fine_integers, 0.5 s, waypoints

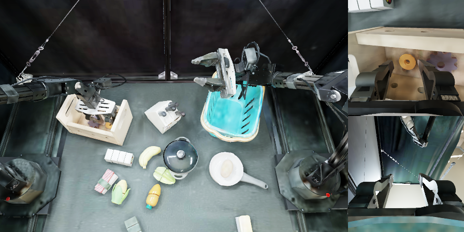R 259 -83 295, -16 89 42, -98 -11 -14, 48. L 214 221 39, -10 -28 -95, 26 92 -30, 43. Camera -160 -5 850, 44 -2 -90, -1 -100 1
25876,-8306,29523,-10228,7279,13974,4782,21405,22065,3857,-4238,-30191,4569,4348

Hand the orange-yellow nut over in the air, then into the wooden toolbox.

25918,-8355,29505,-10190,7251,13933,4794,22193,23673,9892,-4161,-30311,4469,4357
